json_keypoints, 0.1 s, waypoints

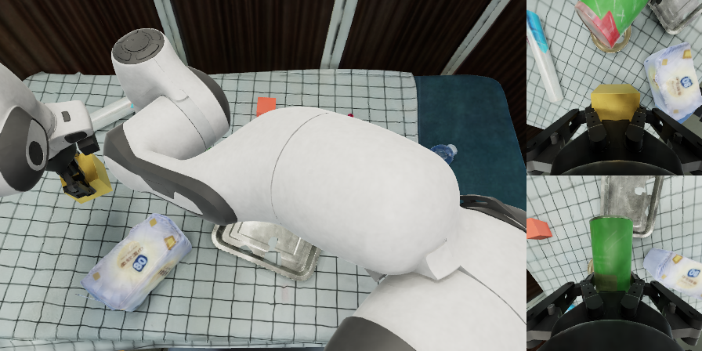R 542 161 163, 0 2 -100, -96 29 0, 64. L 489 359 174, 0 0 -100, -90 -44 0, 57. Camera 208 -14 846, 39 1 -92, 1 -100 0
{"right": {"points": [541.9, 158.2, 283.1, 582.6, 149.2, 163.0, 501.9, 173.2, 163.3]}, "left": {"points": [489.1, 359.2, 293.9, 454.3, 341.8, 174.1, 523.2, 376.0, 173.8]}}

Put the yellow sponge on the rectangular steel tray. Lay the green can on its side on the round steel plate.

{"right": {"points": [582.5, 192.2, 219.0, 603.3, 185.2, 99.0, 561.2, 199.3, 99.1]}, "left": {"points": [489.1, 357.7, 294.9, 472.3, 349.0, 175.0, 505.5, 365.0, 174.8]}}
